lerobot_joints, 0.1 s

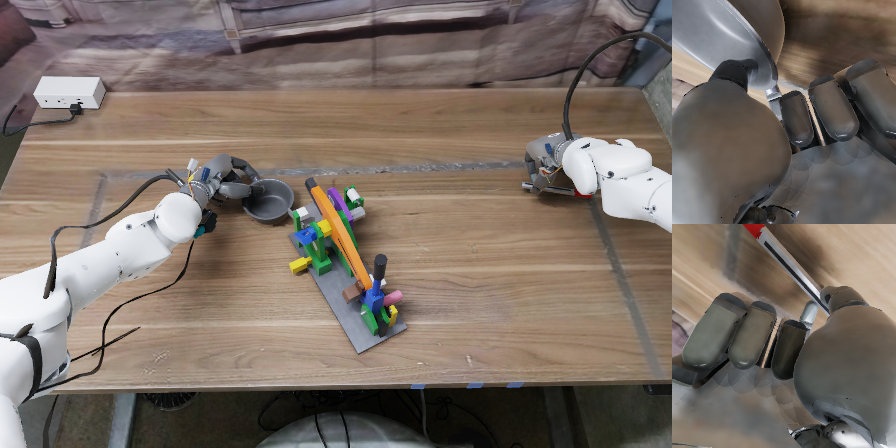R joints 22 -46 -116 -56 2 -7 9, 707 -395 34, -3 -17 -98, -97 23 -2, 7, tips -36 -153 231, -37 -171 232, -14 -141 137, 7 -140 130, 21 -146 122. L joints -5 35 102 -50 -46 -8 15, 722 164 30, 12 -66 -74, 87 43 -24, 7, tips -53 161 215, -54 175 215, -25 149 131, -6 151 126, 10 156 118. Camera 37 28 877, 57 -1 -82, -3 -100 0
{"right_j1.pos": 22.0, "right_j2.pos": -45.5, "right_j3.pos": -115.8, "right_j4.pos": -56.5, "right_j5.pos": 1.7, "right_j6.pos": -7.3, "right_j7.pos": 9.0, "right_grip.pos": 8, "right_thumb_x.pos": -36.5, "right_thumb_y.pos": -153.2, "right_thumb_z.pos": 231.5, "right_index_x.pos": -36.6, "right_index_y.pos": -170.6, "right_index_z.pos": 231.9, "right_middle_x.pos": -13.6, "right_middle_y.pos": -141.1, "right_middle_z.pos": 136.8, "right_ring_x.pos": 7.0, "right_ring_y.pos": -139.8, "right_ring_z.pos": 130.2, "right_little_x.pos": 20.8, "right_little_y.pos": -146.3, "right_little_z.pos": 122.0, "left_j1.pos": -4.9, "left_j2.pos": 34.6, "left_j3.pos": 102.4, "left_j4.pos": -50.0, "left_j5.pos": -46.3, "left_j6.pos": -7.8, "left_j7.pos": 14.7, "left_grip.pos": 8, "left_thumb_x.pos": -53.4, "left_thumb_y.pos": 161.1, "left_thumb_z.pos": 214.7, "left_index_x.pos": -54.3, "left_index_y.pos": 175.1, "left_index_z.pos": 214.5, "left_middle_x.pos": -24.9, "left_middle_y.pos": 149.4, "left_middle_z.pos": 130.6, "left_ring_x.pos": -5.8, "left_ring_y.pos": 150.9, "left_ring_z.pos": 125.7, "left_little_x.pos": 10.2, "left_little_y.pos": 155.9, "left_little_z.pos": 118.1}

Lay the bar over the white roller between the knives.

{"right_j1.pos": 22.0, "right_j2.pos": -45.5, "right_j3.pos": -115.8, "right_j4.pos": -56.5, "right_j5.pos": 1.7, "right_j6.pos": -7.3, "right_j7.pos": 9.0, "right_grip.pos": 0, "right_thumb_x.pos": -36.5, "right_thumb_y.pos": -153.1, "right_thumb_z.pos": 231.5, "right_index_x.pos": -36.6, "right_index_y.pos": -170.5, "right_index_z.pos": 231.9, "right_middle_x.pos": -13.6, "right_middle_y.pos": -141.1, "right_middle_z.pos": 136.7, "right_ring_x.pos": 7.0, "right_ring_y.pos": -139.8, "right_ring_z.pos": 130.1, "right_little_x.pos": 20.8, "right_little_y.pos": -146.2, "right_little_z.pos": 122.1, "left_j1.pos": -5.1, "left_j2.pos": 34.6, "left_j3.pos": 102.4, "left_j4.pos": -51.0, "left_j5.pos": -46.2, "left_j6.pos": -7.2, "left_j7.pos": 15.6, "left_grip.pos": 4, "left_thumb_x.pos": -52.8, "left_thumb_y.pos": 162.1, "left_thumb_z.pos": 214.1, "left_index_x.pos": -54.3, "left_index_y.pos": 175.1, "left_index_z.pos": 214.5, "left_middle_x.pos": -24.9, "left_middle_y.pos": 149.4, "left_middle_z.pos": 130.6, "left_ring_x.pos": -5.8, "left_ring_y.pos": 150.9, "left_ring_z.pos": 125.7, "left_little_x.pos": 10.2, "left_little_y.pos": 155.9, "left_little_z.pos": 118.1}
